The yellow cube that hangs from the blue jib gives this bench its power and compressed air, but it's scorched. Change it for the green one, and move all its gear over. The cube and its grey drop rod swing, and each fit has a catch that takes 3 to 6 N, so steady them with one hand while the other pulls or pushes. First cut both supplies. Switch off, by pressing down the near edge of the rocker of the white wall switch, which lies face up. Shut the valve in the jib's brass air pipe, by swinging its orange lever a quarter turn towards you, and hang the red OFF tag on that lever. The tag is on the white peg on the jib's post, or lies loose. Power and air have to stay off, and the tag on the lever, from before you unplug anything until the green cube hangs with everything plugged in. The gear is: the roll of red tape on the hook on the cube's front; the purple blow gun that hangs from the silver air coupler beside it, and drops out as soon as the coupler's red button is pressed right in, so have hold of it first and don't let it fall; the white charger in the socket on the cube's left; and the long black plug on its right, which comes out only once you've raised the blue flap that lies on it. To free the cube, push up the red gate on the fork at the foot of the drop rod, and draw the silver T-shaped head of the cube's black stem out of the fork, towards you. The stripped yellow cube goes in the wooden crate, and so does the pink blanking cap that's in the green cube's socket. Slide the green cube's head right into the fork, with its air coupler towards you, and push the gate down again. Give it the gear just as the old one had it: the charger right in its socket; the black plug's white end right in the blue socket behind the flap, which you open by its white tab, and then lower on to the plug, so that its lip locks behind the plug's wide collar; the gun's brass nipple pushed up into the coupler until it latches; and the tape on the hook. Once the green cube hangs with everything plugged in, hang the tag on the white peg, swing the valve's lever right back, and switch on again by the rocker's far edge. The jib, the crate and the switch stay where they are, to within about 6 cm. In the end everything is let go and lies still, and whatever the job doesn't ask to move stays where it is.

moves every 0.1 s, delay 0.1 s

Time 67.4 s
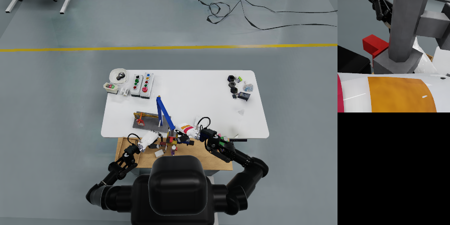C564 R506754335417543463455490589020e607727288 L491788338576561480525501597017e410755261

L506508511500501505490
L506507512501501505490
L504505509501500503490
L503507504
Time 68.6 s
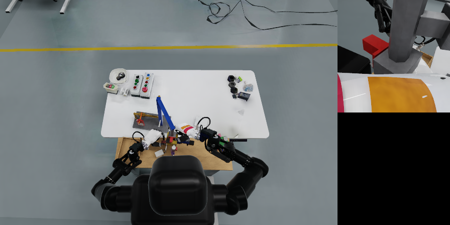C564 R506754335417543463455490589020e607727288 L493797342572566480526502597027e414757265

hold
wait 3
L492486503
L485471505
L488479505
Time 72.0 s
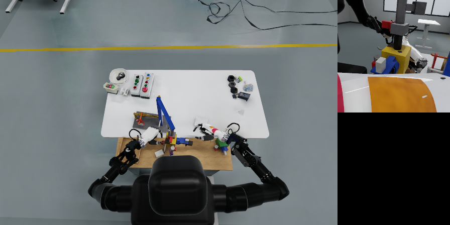C564 R541756340403511480479490597032e621721262 L489790343572566479526502597028e411755266

R526530488497505509500
R515520492498503505500
R499522491496505504500
R488526489496506507500
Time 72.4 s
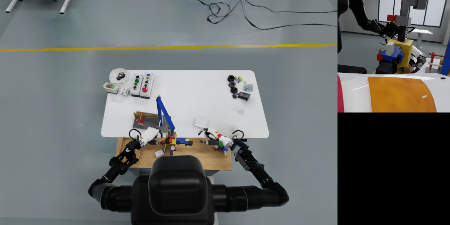C564 R547765337401502487486491599032e620725256 L489790343572566479526502597028e411755266

R487527487496505507500
R484523489496505506500
R478524489496505506500
R474526487495505507500
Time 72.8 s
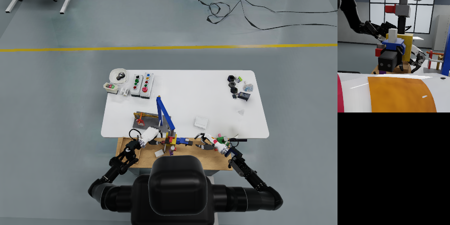C564 R542774333400493493494495600032e616731253 L489790343572566479526502597028e411755266

R485516492496504505500
R482510491498504503500
R474509489500506502500
R468508485499506504500
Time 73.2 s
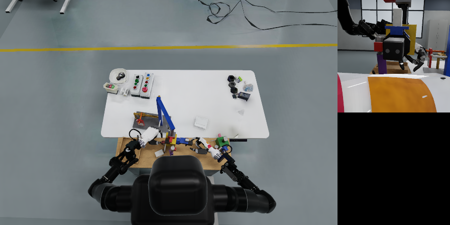C564 R532781329401487502502497600032e611739249 L489790343572566479526502597028e411755266

R481504491499504503500
R485502493500503501500
R484501494500503500500
R482500492500503502500
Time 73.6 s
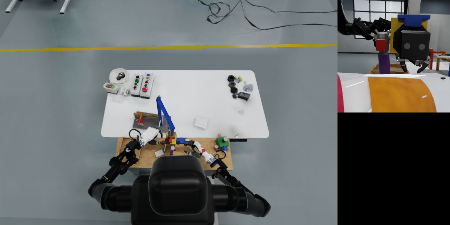C564 R525782326401485507507497600032e607743246 L489790343572566479526502597028e411755266

R486499494500503501500
R489500494
R491500495500501501500
R492501496
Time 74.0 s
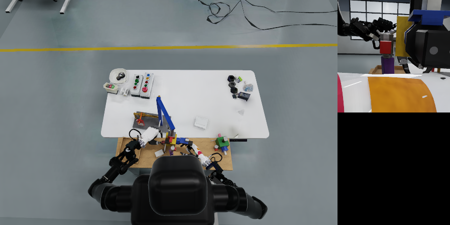C564 R520781324402484510511497599032e604745243 L489790343572566479526502597028e411755266

R492501496500502501500
R493501496
R493501496
R496500498500501500500
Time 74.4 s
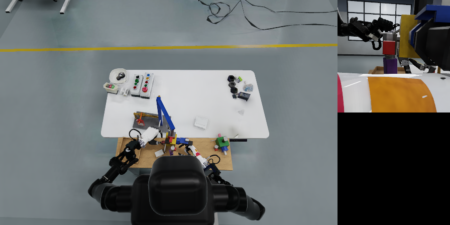C564 R517781323402483512513496599032e602747242 L489790343572566479526502597028e411755266

R498500498
R498501498
hold
hold
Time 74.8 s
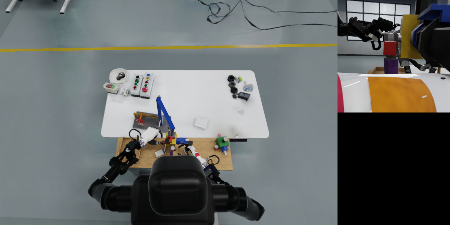C564 R516781323402483513514496599032e601747242 L489790343572566479526502597028e411755266

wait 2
R492499500500498500500
R485498500500497501500
R484496501500497501500
R491498501
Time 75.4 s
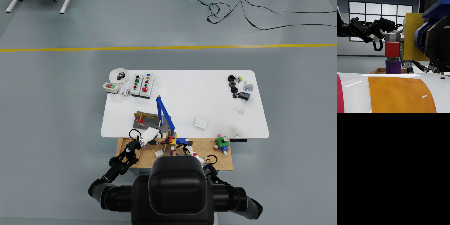C564 R512781322402483510511497599032e600749243 L489790343572566479526502597028e411755266

R492497501500498501500
R491498500
R492498501
R492498501500498500500
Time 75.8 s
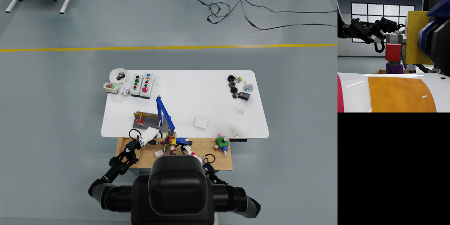C564 R509781322402482509509498600032e598750245 L489790343572566479526502597028e411755266

R492497501
R492497501
R493497500501498501500
R496497500501498501473
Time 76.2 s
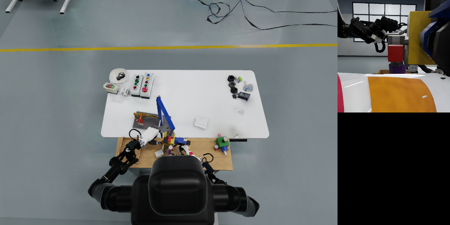C564 R506780322402483507507498600032e597750246 L489790343572566479526502597028e411755266

R499498501500499500473
R499498501500500500492
R499497501
R499498500
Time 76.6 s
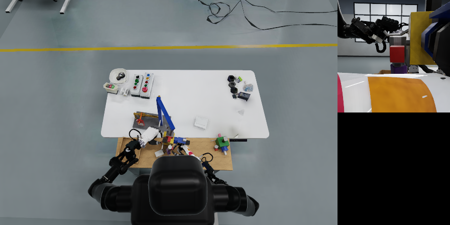C564 R506781323402483506507498600006e598750246 L489790343572566479526502597028e411755266

R499498500
R499498500
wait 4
R506501500501500500511
R512504499501500500511
R510505499500500500506
R510507498498500500514
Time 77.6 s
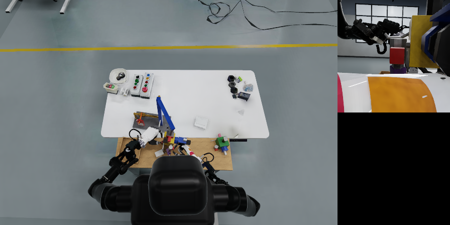C564 R508780322402481505506496600011e599750246 L489790343572566479526502597029e411755266

R511508498498500499514
R512509498499501498508
R508507499
R507507499498501499514
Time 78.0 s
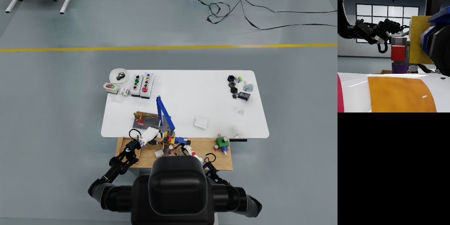C564 R511781322402482505506496600021e600749245 L489790343572566479526502597029e411755266

R509507499499501500514
R510508498499500500507
R510509498
R508507499
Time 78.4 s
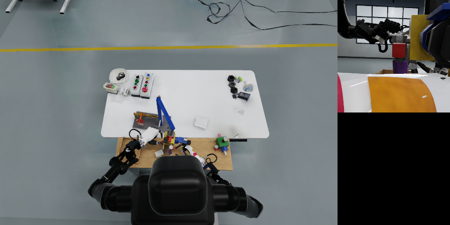C564 R513782321402481505506496600032e601748244 L489790343572566479526502597029e411755266

R505506499
R503505499
R503505499
R503505500
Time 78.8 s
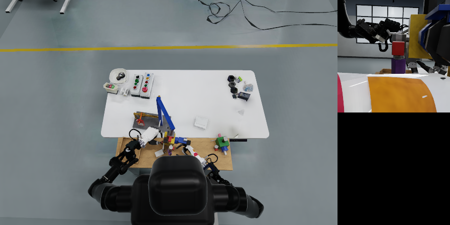C564 R514782321402481505506496600032e601748244 L489790343572566479526502597029e411755266

R502504500
R501502500
hold
hold
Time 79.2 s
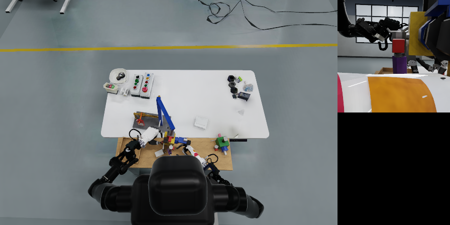C564 R514783321402481505506497600032e601748244 L489790343572566479526502597029e411755266

hold
hold
hold
hold
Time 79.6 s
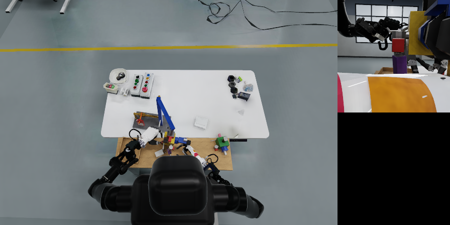C564 R515783321402482506506497600032e601748244 L489790343572566479526502597029e411755266

hold
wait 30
R495499501500505499500
R490498503500510499500
R484494501500511501500
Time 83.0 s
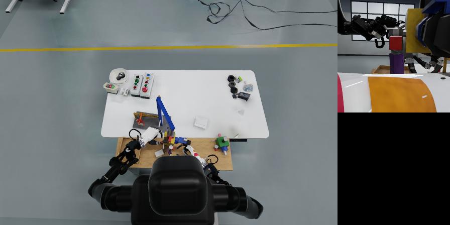C564 R513783322402484513514497599033e599749242 L489790343572566479526502597029e411755266

R484495502500512500500
R485495502500507501500
R486495501
R490497502
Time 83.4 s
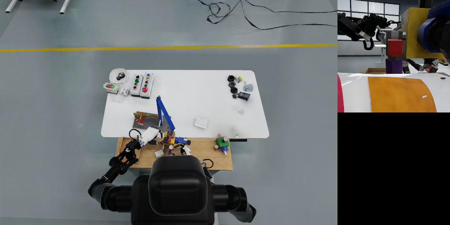C564 R508782323404483523524497597033e592752239 L489790343572566479526502597029e411755266

R494498502e491504497
R494498502e491503496
R494498502
R493498502
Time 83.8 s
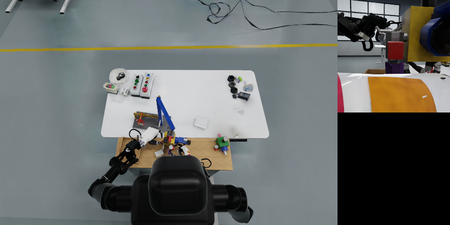C564 R506782324404483523524497597033e590754239 L489790343572566479526502597029e411755266

R495498501
R497498501
R499498501
R499498500
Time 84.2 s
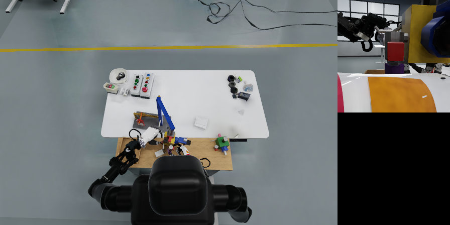C564 R504781324404483523524497597033e589754239 L489790343572566479526502597029e411755266

hold
R499498500
R498498501500500500486
R497498501500499499486
R497499500500499500481
R499499500500500500487
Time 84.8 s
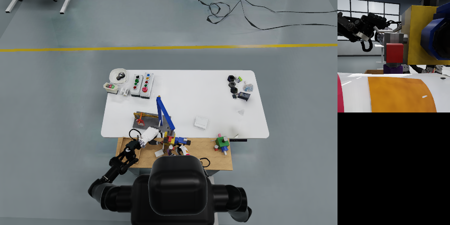C564 R504781324404484523524497597023e589754240 L489790343572566479526502597029e411755266

R499500500500500500490
R499500500500500500490
R500500500500500500490
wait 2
R500500500500500500518
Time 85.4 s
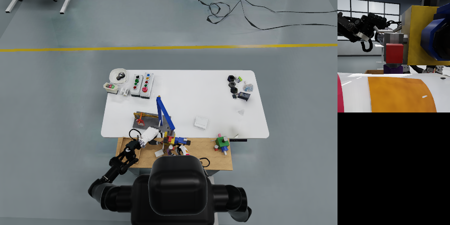C564 R504781324404484523524497597023e588754240 L489790343572566479526502597029e411755266

R500500500500500500518
R500500500500500500509
hold
hold
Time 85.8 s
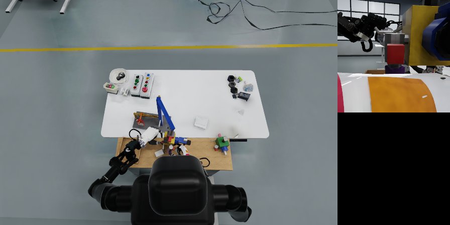C564 R504781324404484523524497597031e588754240 L489790343572566479526502597029e411755266

hold
hold
R499500500499496502500
R498501499498492505500
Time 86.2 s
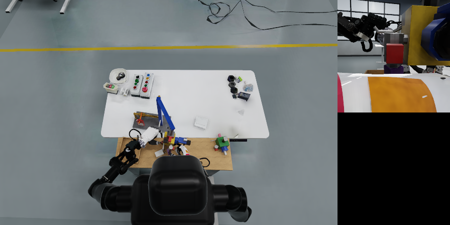C564 R503781324404482520521499598031e589754241 L489790343572566479526502597029e411755266

R500502501499491505500
R500502502499492504500
R500501502498492504500
R500501501498491504500
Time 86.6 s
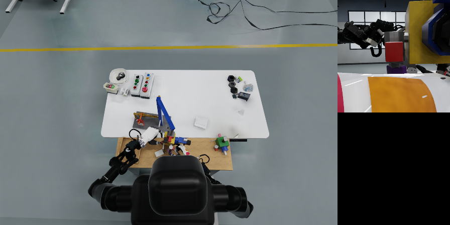C564 R502781323404475509508503600031e592754245 L489790343572566479526502597029e411755266

R501501502500495502474
R502501502500499500474
R501500501500500500492
R500500501500500500492
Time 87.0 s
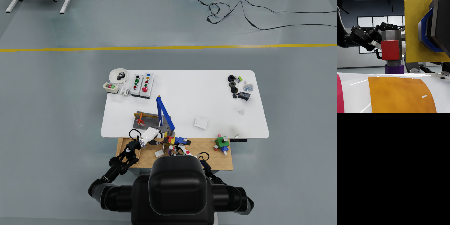C564 R502782324404473504503504600020e593754247 L489790343572566479526502597029e410754266

R500500501500500500492
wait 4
L496497495501504502500
L493494491503507504500
L491494491504509504500
L492496492503507503500
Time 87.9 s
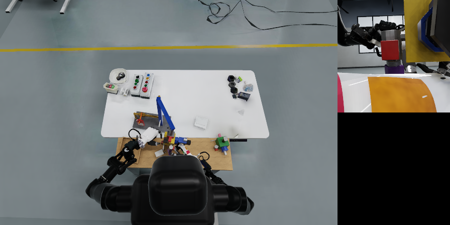C564 R502782324404473504503504600020e593754248 L487788340568569475534500594029e407752266

L491496492502507504505
L492495490503509504505
L491494491504509505505
L492495493503507504500
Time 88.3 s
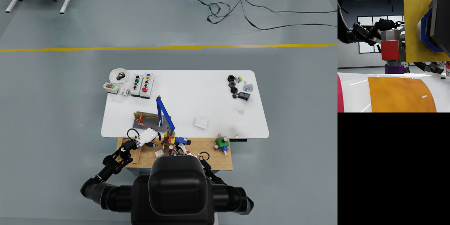C564 R502782324404473504503504600020e593754248 L484786336561574471545498589031e403748266

L493495492503507503505
L492495490503508504500
L491494490503509505500
L492495493503507504500
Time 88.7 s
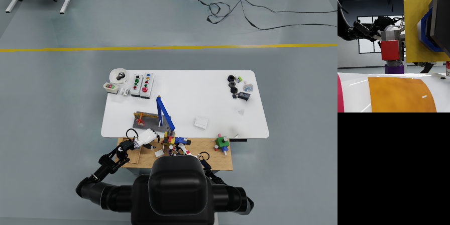C564 R502782324404473504503504600020e593754248 L482784332553578467555497583032e399744267

L492495493503507503505
L492494491503508504505
L491494491504509504500
L493495492503507503500
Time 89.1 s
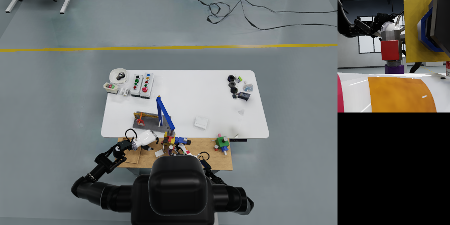C564 R502782324404473504503504600020e593754248 L479781328545582465565497576034e395739267

L492495492503507504505
L492494490503509504505
L491494491503509504500
L493495493503507504500
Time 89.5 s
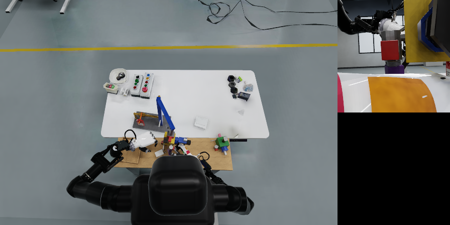C564 R502782324404473504503504600020e593754248 L476779324537586463573498568035e392734268

L494492490504510505505e491481505
L493489485505514506505e490476507
L495485488507515506505
L500487487507516506505
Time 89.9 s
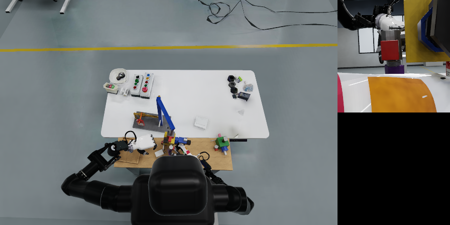C564 R502782324404473504503504600020e593754248 L474776319523590464584500554037e389727270

L503487486507516506506
L503486486507516506505e497478515
L503486485506517506505e497476517
L502482491508516506505
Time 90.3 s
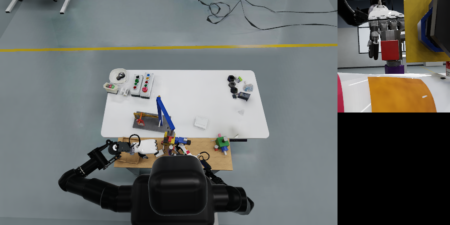C564 R502782324404473504503504600020e593754248 L475771311507594467595505532039e388722275

L503484489508516505506
L504486486507516505505
L509491492505510505505e505486519
L514495498504505504505e508487522
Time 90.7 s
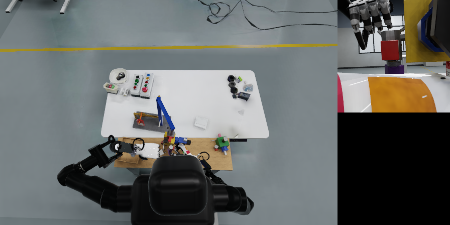C564 R502782324404473504503504600020e593754248 L477767305493596473599511513042e390717281

L515493505507504503500
L517495501505504503500
L517497499504503504500
L517497498504504503500e514491523
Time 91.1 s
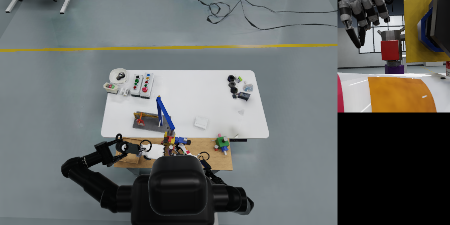C564 R502782324404473504503504600020e593754248 L482766307486597481598517511042e393715289

L512497498503503501500e509485516
L512494504505503502500
L514497501504503503500
L517497499504504503500
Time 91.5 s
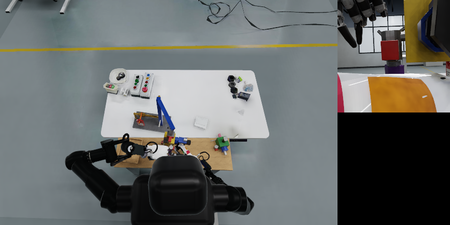C564 R502782324404473504503504600020e593754248 L487765306481597485598520508042e398712296

L517497498504504504500e519489522
L517497497504504503500e521486522
L517494501506504503500
L511497499503502502500
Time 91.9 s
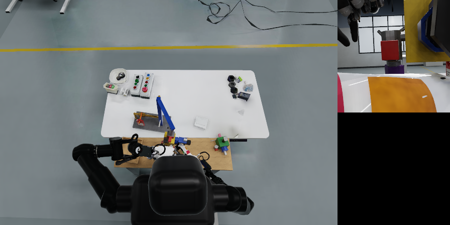C564 R502782324404473504503504600020e593754248 L493765306475596491597525505042e406710304

L511498498502503502505
L513499499503503504505
L516499499504503504500
L517498498504504503500e526486516
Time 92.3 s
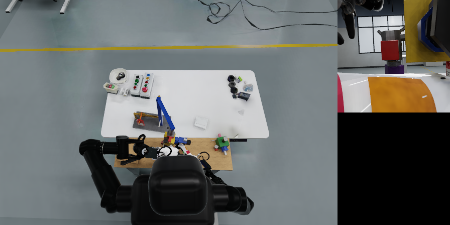C564 R502782324404473504503504600020e593754248 L497764306470595496595530504044e413708309

L517498497504504503500e526483515
L518495501505503503500
L511498499503502503500
L507498504504503501500
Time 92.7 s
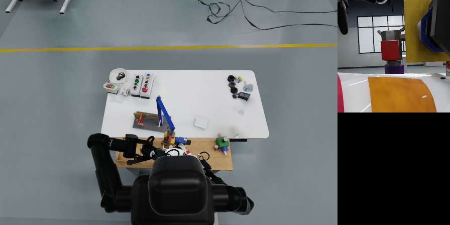C564 R502782324404473504503504600020e593754248 L503764305466594502594534501044e422704314

L506498511506503501500e509483503
L507497513507502501500e511480504
L508494515508502501500
L507496512507503501500
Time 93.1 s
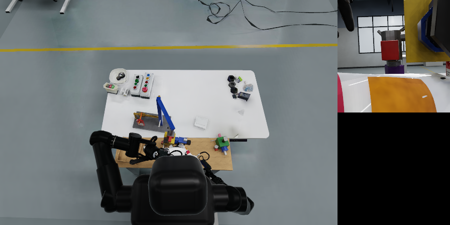C564 R502782324404473504503504600020e593754248 L505763310464593511593536502044e426699315

L506498511507503501500
L506498511506502501500
L506498511505502501500e509483501
L505498510505502501500e509481500
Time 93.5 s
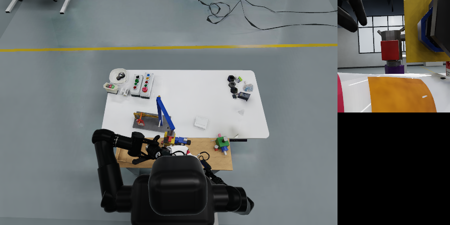C564 R502782324404473504503504600020e593754248 L507763315463591519593538502044e429696316

L506495511506502500500
L505497508505502500500
L503498506504501501500
L501502504
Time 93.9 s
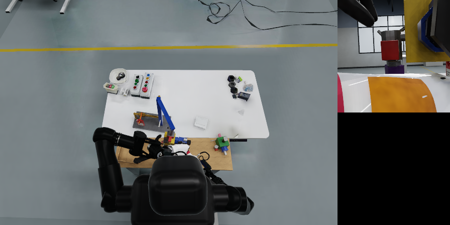C564 R502782324404473504503504600020e593754248 L508761318463589527592538502044e431691316

L499505503e502493499
L499505502e500493499
L500502503
L499504502
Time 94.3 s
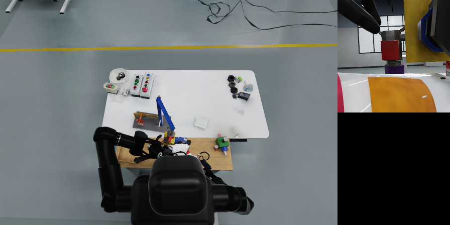C564 R502782324404473504503504600020e593754248 L508763319462588528592539503044e432690316

L499504502
L499503501
L499503501
L498504501
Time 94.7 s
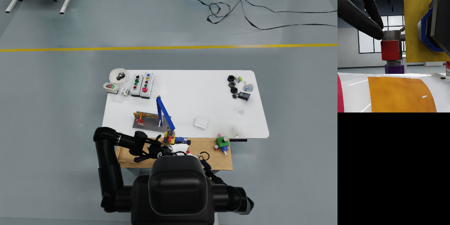C564 R502782324404473504503504600020e593754248 L507765320462588528592539503044e432690316

L498504501e500495499
L499504501e500494499
L500502503
L499503502
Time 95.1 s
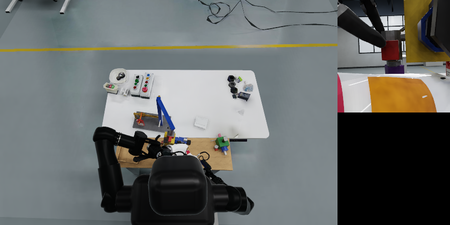C564 R502782324404473504503504600020e593754248 L506766320462588528592539503044e432689316

L499503501
L499504501
L499503501
L500502501500500499468
